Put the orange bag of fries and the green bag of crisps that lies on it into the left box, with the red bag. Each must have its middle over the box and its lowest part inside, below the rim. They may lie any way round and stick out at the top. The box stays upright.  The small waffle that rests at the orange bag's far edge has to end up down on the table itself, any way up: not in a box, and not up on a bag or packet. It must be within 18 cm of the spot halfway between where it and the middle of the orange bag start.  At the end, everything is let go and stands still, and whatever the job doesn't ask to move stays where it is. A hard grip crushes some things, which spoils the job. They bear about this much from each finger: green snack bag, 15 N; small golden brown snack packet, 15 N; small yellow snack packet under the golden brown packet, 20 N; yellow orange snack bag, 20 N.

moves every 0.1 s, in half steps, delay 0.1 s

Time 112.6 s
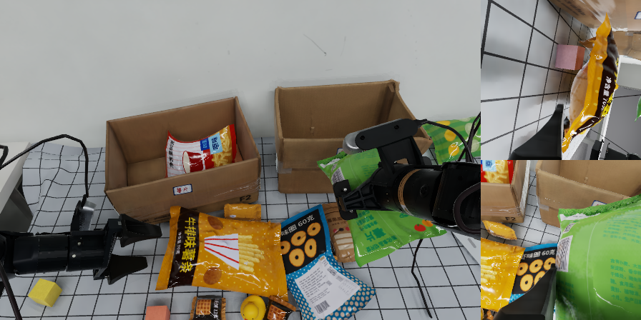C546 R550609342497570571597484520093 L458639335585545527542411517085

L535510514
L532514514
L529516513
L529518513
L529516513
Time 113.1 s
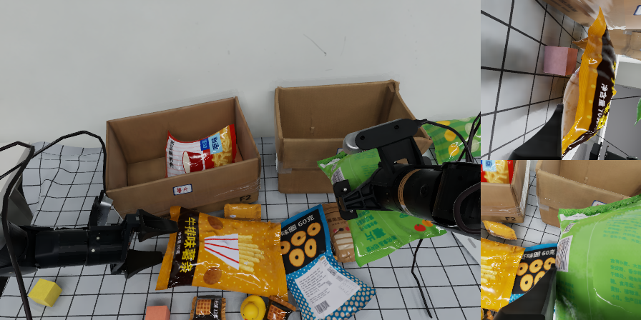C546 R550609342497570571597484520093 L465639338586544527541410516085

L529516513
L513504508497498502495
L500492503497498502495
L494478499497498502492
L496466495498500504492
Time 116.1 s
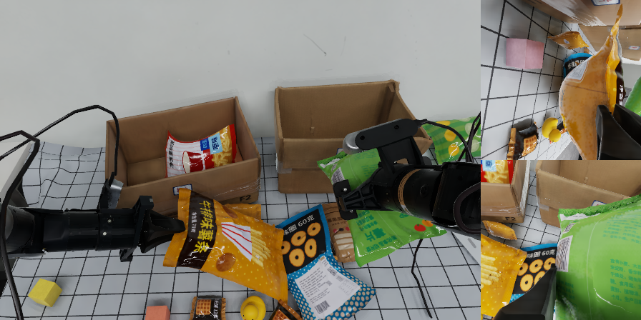C546 R550609342497570571597484520093 L472629338585545527542411518008

hold
hold
L500500500500500500495
L501500502500500500495
hold
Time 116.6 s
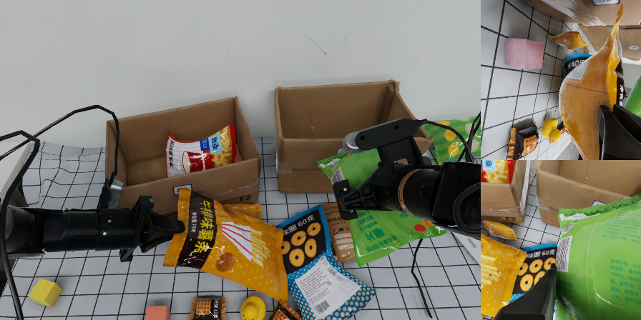C546 R550609342497570571597484520093 L472629338585545527542411518005

hold
hold
L497470502511500502506
L494442502521498505500
L491410501529500509500
L487392499534502513500
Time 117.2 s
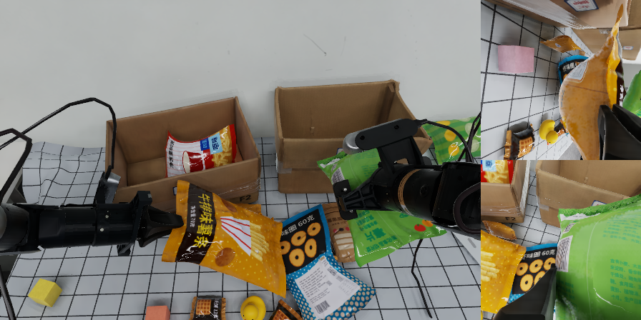C546 R550609342497570571597484520093 L472623339584545530544411511004

L483398493524508522500
L477406489515512531500
L473416483508510539500
L471424477505506541500
L470430472503500542500
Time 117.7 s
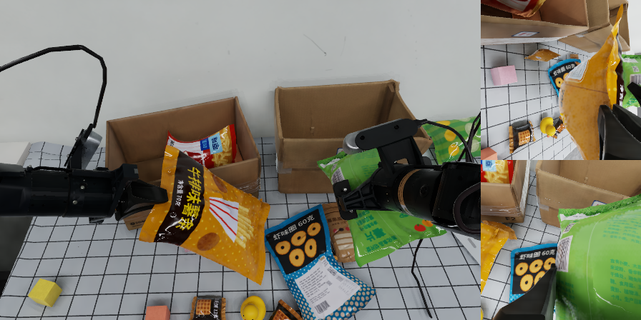C546 R550609342497570571597484520093 L468603337576557532562421493005

L472432471503498542500
L473432473506494543500
L470430475508490541500
L468428479512486541500
L467426482514482539500
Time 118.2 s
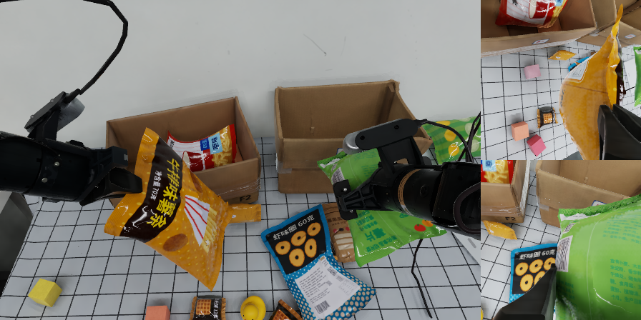C546 R550609342497570571597484520093 L462589330555576536583445491005

L466422487517478537500
L463418493520474535500
L460416499524470530500
L459414505526468526500
L461416528526466523500
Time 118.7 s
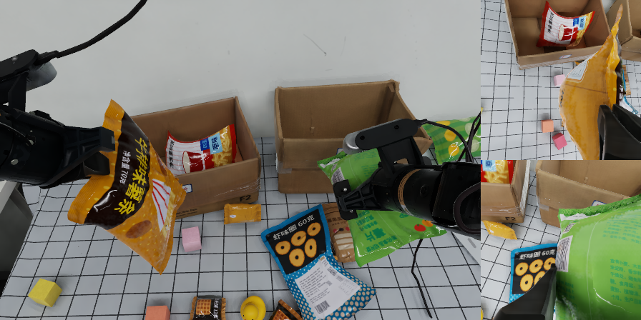C546 R550609342497570571597484520093 L456574327528582550595469498005

L465418550525464521500
L474434573522462521500
L480456588520462520500
L487476574513470515500
L491484576513470515500
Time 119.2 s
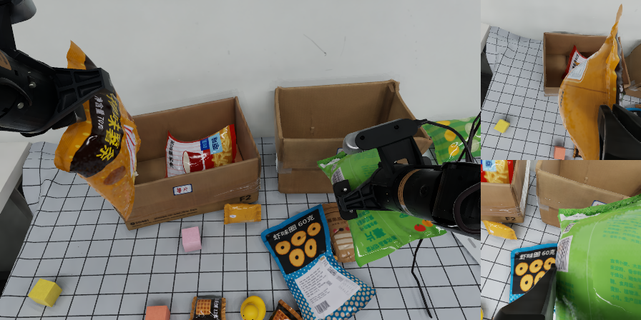C546 R550609342497570571597484520093 L451561336502576565597483518005

L496484580516472515500
L498488568517476513500
L496490562513482508500
L498488558511488505500
L500486554508492501500
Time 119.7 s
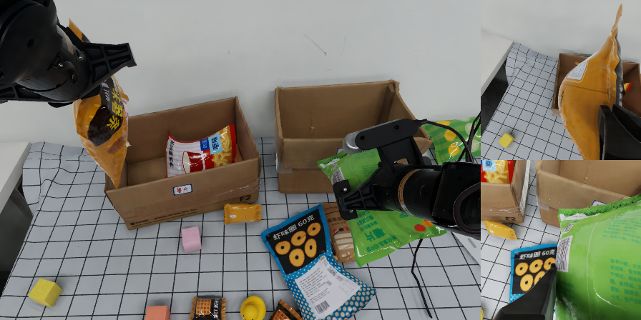C546 R550609342497570571597484520093 L451561348484572568594490532005

L501488549508494501500
L498490541507496503500
L494490536507496503500
L495490534506496501500
L495490534506496501500
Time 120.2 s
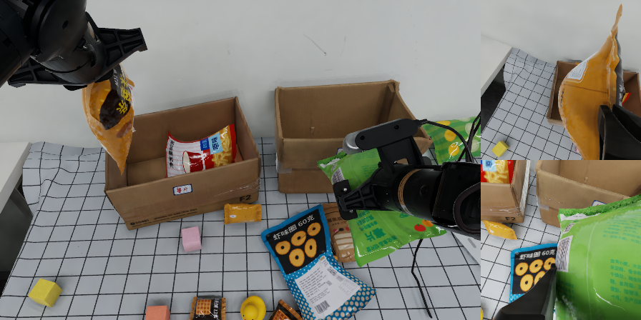C546 R550609342497570571597484520093 L452560355482570569593490534005

L493492532506494501500
L492492530506494501500
L492494523506496501500
L491494519504496502500
L492494516
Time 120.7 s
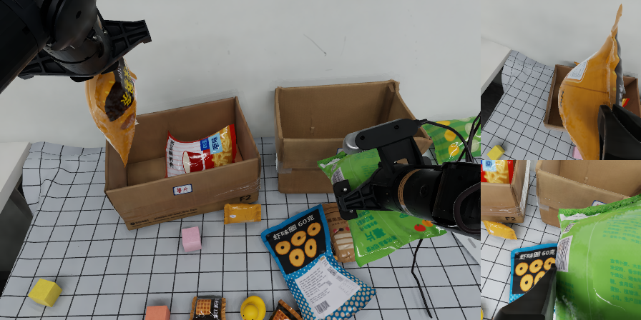C546 R550609342497570571597484520093 L452560358482570569593489536005

L491494514
L491494511
L491494511
L493494510
L496496508
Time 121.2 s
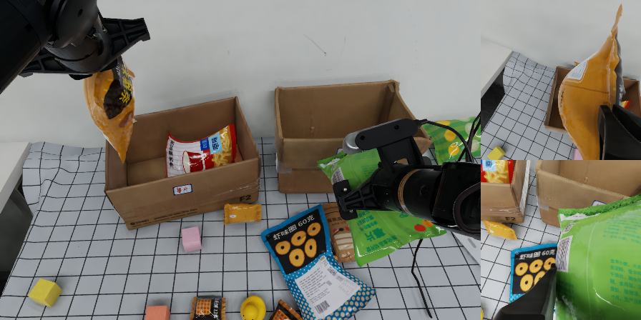C546 R550609342497570571597484520093 L452559359480569569592490537005

L499498506
L502498503
L502498503
hold
hold
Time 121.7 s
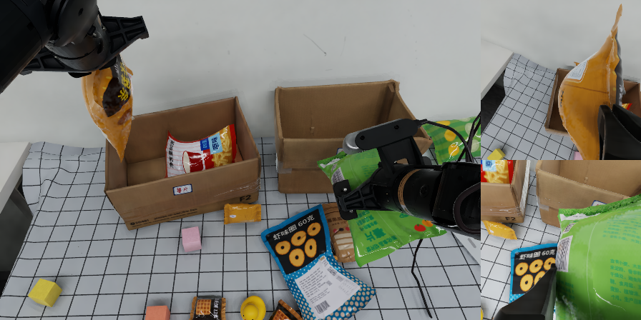C546 R550609342497570571597484520093 L451559360480569570592490537005

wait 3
L497528512496502498500
L492554523489502495500
L493564525486502495500
L496580525483502493500
L496586528481502491500
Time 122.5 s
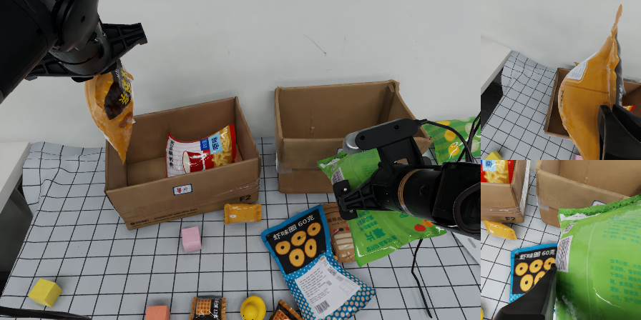C546 R550609342497570571597484520093 L449565364481571568592489538005

L498574524484502492500
L495576524481504491500
L492578526479504488500
L494560519483504490500
L495562521482504489500
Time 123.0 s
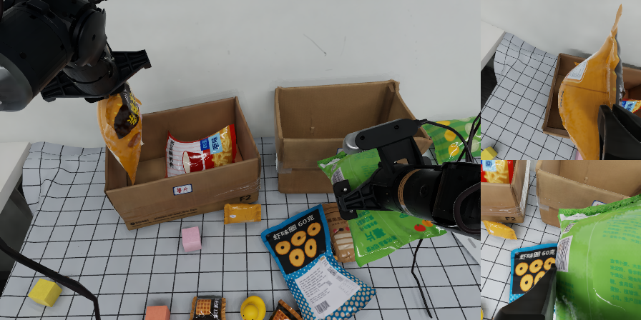C546 R550609342497570571597484520093 L447580370485579559591488539005

L493560525482504486500
L499546518486506488500
L498548514487504489500
L499546513489504491500
L501538512490504490500
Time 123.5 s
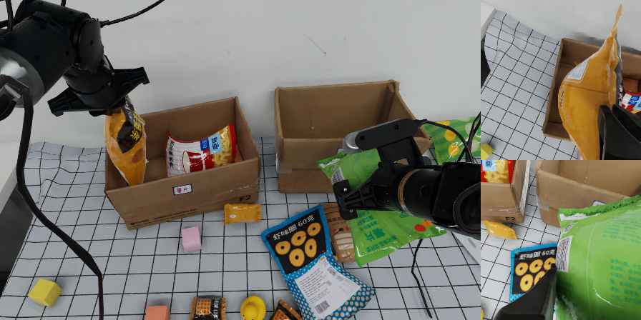C546 R550609342497570571597484520093 L444591374491586550591487539005

L501536509490502490500
L504530505493502490500
L505526504494502492500
L504522502494502492500
L504516499495502494500
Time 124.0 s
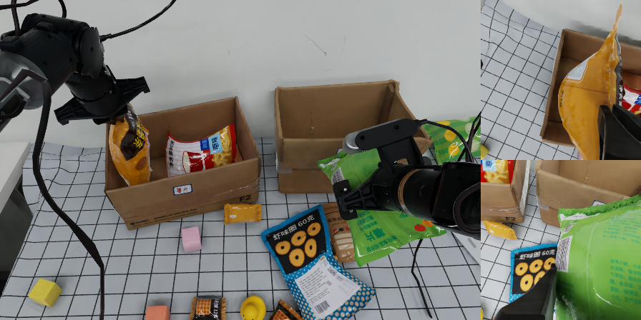C546 R550609342497570571597484520093 L443598376494589546591485539005

L504514499495502494500
L506514501496502495500
L506516501495502494500
L506516501495502494500
L506510501496502495530
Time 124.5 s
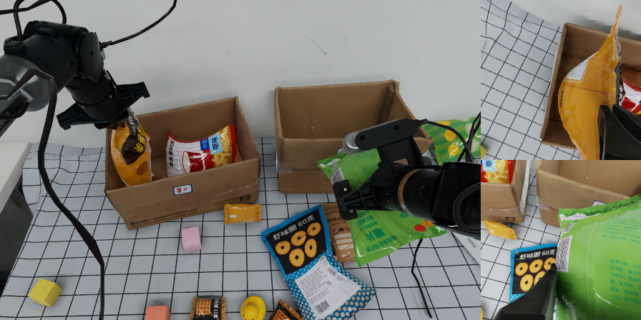C546 R550609342497570571597484520093 L443601377496590543591485540005

L507504500499502496530
L508502497499502496518
L506504495
L507506493
L507506493
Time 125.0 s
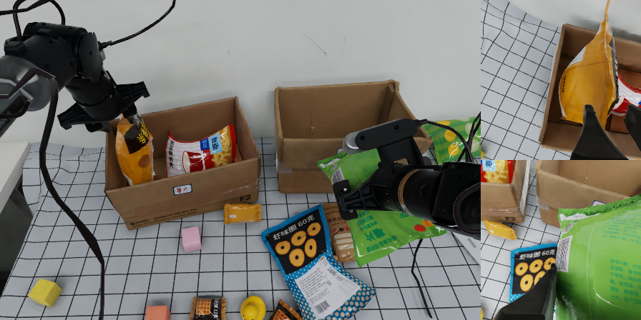C546 R550609342497570571597484520093 L443601378497590544591484539033

L505506494
L503504493
L501504494
L501504494
L499502496
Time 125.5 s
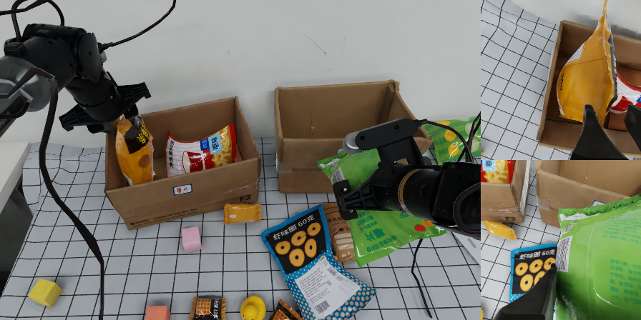C546 R550609342497570571597484520093 L444602377499590543591483539033

hold
hold
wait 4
R474492512502494503500 L500486490503504500500
R445486523505490504500 L501474482506510498500
R423480534506488505500 L502466479509514499500
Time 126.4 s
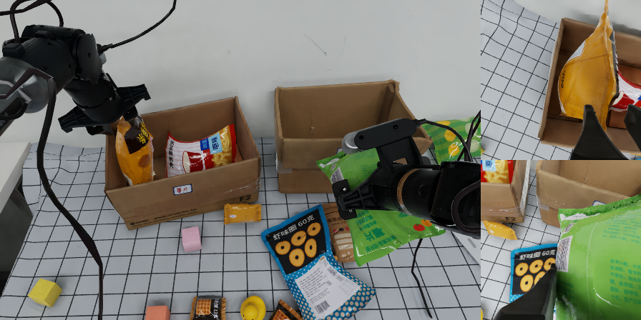C546 R549609343497570571597484521093 L443602376499590543591483538033

R439482525506490505500 L502472489509510499500
R440480523506490505500 L499476486512512499500
R433478527506490505500 L494478477513514498500
R419474534507490507500 L492476471515518497500
R440480523506492505500 L495480484513514498500
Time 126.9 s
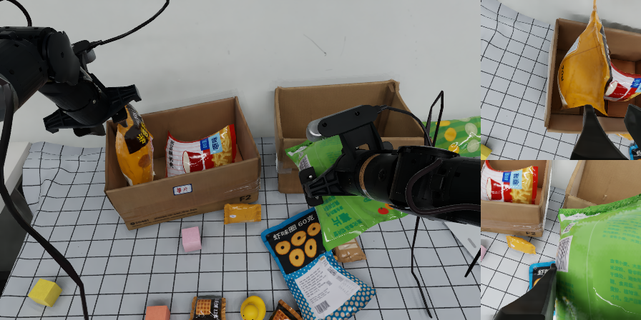C546 R535606349489568573595486527093 L443597370505588547594480528033

R444482521505494506500 L493482480513516498500
R436480524506492508500 L489484471516518498500
R422476532509492509500 L485482462518522497500
R442482522505494506500 L488484477513514498500
R440480523506494508500 L488482477513516498500
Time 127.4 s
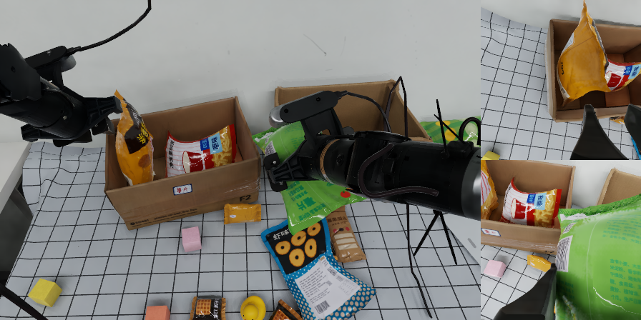C546 R522604354483564575594488532093 L440593363513584553596476515033

R434478528507494507500 L486482471516518498500
R423476534509494509500 L483482460519522499500
R419476539510494510500 L482480459520522498500
R423478544510496510500 L483478460520522498500
R426478548510496510500 L482478459518522497500
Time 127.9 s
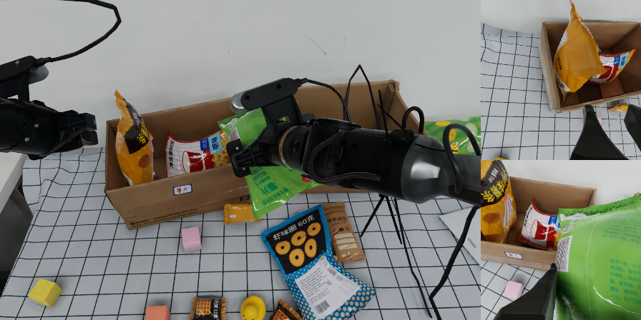C546 R507601361476559577593491535093 L436590354523577559596473499033

R452482532506498508500 L490486473512516499500
R455484537507500510500 L501494487506510498500
R450484546510500510500 L503500498
R439484559511500512500 L503500500
R441486565512500513500
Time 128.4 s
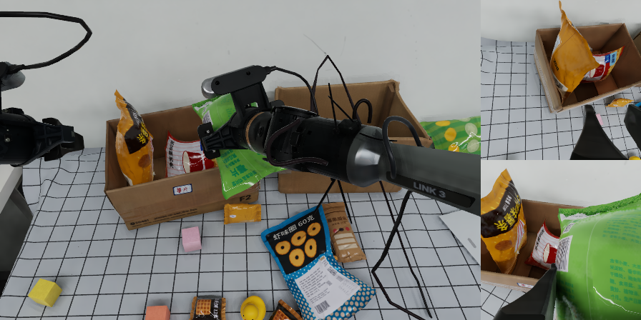C546 R496600371472554580593495536093 L434588350528573562595472489033

R444486570513502515500
R451486565512502513500
R466486549510502510500
R477484544510502510500
R483484542510504510500
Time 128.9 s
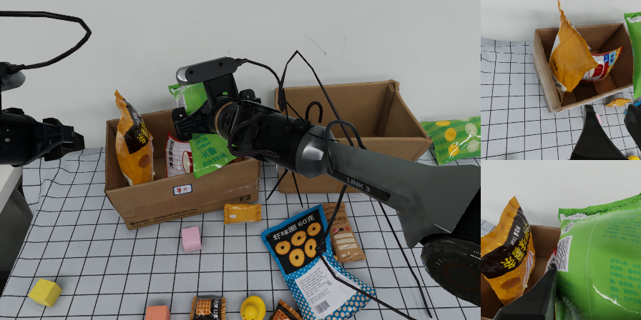C546 R484601383469546583593499536093 L435588350529573562595472489033

R485484541510504510500
R489486535510502510500
R492484530509502509500
R494482526507502507500
R492478523507500507500
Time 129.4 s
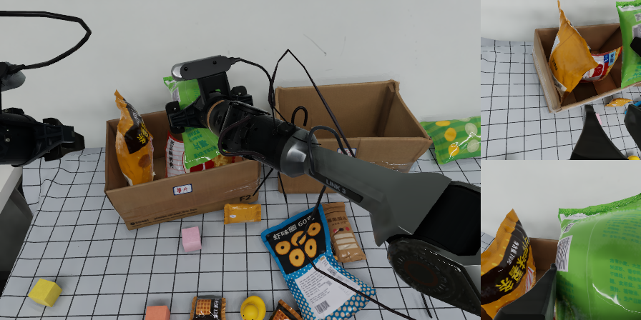C546 R480602389468541586594502534093 L435588350529573562595472489033

R492478520507500507500
R494482519506500508500
R494484519505502506500
R498484514505502506500
R501484509
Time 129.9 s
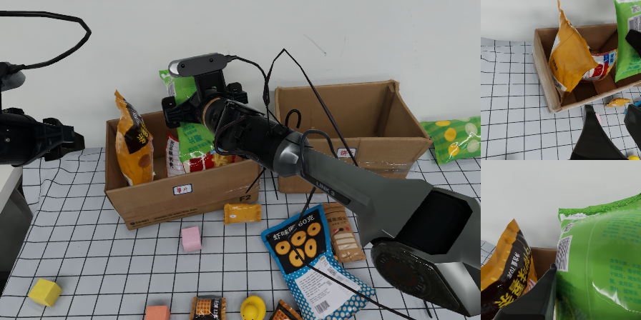C546 R478601392467537587594504534093 L435588350529573562595472489033

R505484506
R505484506
R505484506
R505482506
R504484505
R502488503
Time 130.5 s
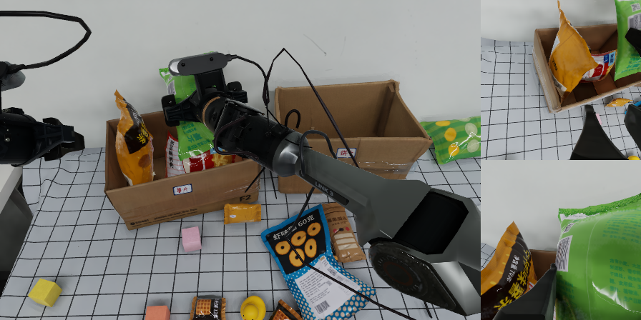C546 R478601393467536587594505534093 L435587350529573562595472489033

R501492502
R500492500
R500492500
R499494498
R500494500
R499494498
R499494498
R499494498
R499496498
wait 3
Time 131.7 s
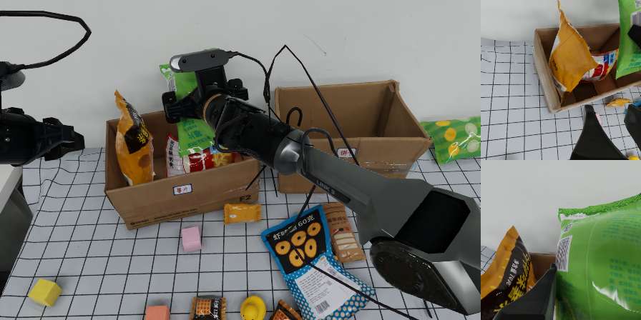C546 R478599393467535588594505534093 L435588350529573562595472489033

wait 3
R494528505502500503500
R487550509506500505500
R487548509505500504500
R487564507504500502500
R489566505504500502500
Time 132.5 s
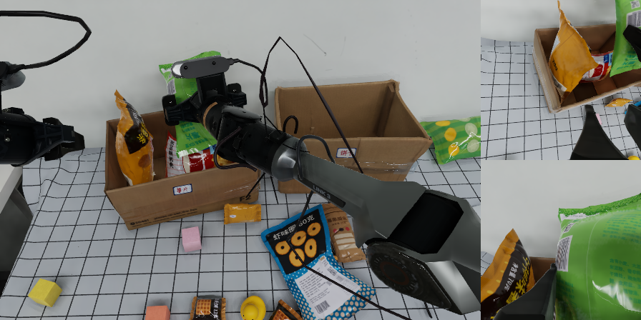C546 R477602395466530589594507533093 L435588350529573562595472489033

R488562504
R488558501
R492550499
R494544499
R496534498
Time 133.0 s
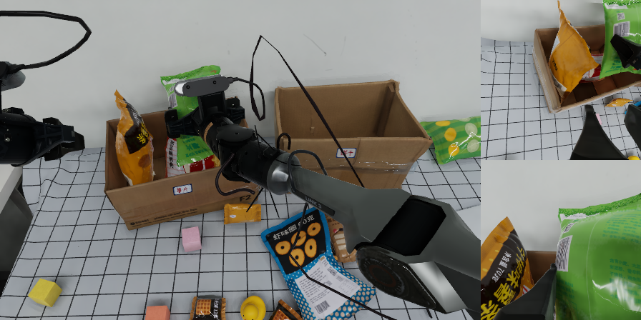C546 R476610396465527590594508534093 L435588350529573562595472489033

R496534498
R498536497
R498538497
R498542497
R498538497
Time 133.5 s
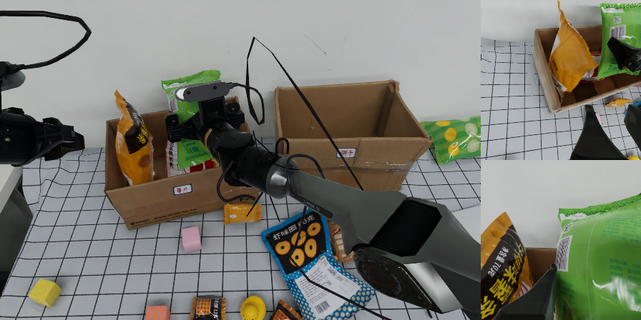C546 R476613396465527590594508534093 L435588350529573562595472489033

R498532497499502498514
R499526498499502498507
R500522497
R500522497
R499524496
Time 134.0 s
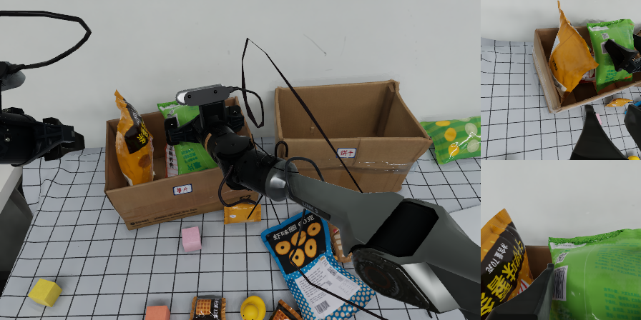C546 R476615396465526590594509534099 L435588350529573562595472489033

R500520497
R502518499
R503512500
R504508502
R504502502
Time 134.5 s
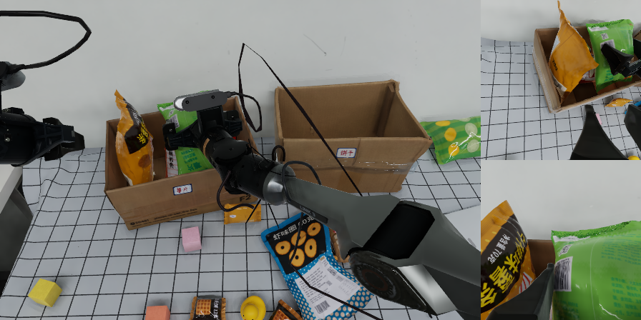C546 R475617395464527589593508535099 L435588350529573562595472489033

R504500502
R504500502
hold
R510492483496500495500
R520482463491498491500
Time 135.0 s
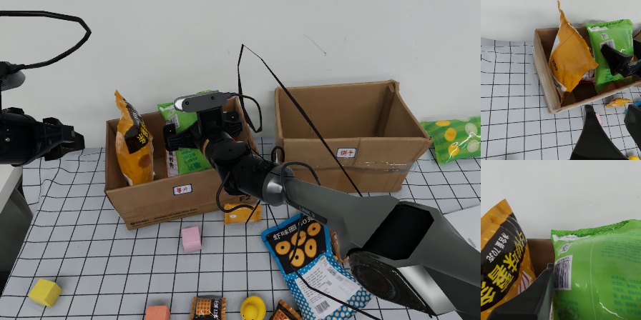C546 R475618395465528589594508534099 L435588350529573562595472489033

R524468448490496490500
R522454445494496492500
R521444438495496494500
R524444431494496492500
R525446425494498492500
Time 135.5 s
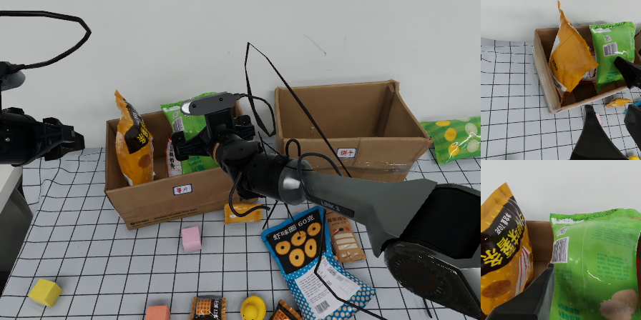C546 R482615385467538587594503534100 L435588350529573562595472489033

R524450431494498492500
R521456440495500494500
R513466463
R512472469499500498500
R510474470499498498500
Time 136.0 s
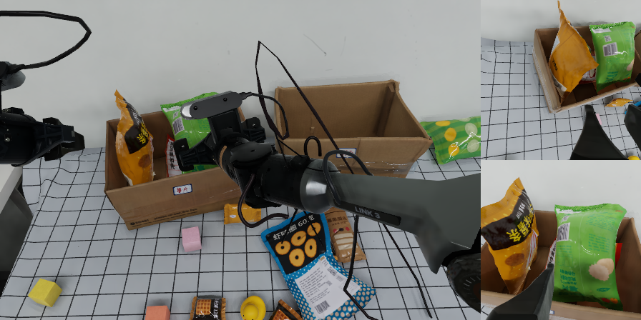C546 R486608373469543585594498535100 L435588350529573562595472489033

R510474470
R508472474499498498500
R506474478
R505476479
R503476480
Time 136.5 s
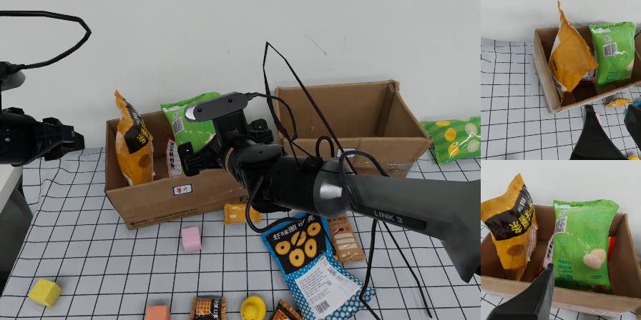C546 R489606368470545584593496535100 L435588350529573562595472489033

R503478480500500500500
R504476482
R502478486
R500482493
R498484494
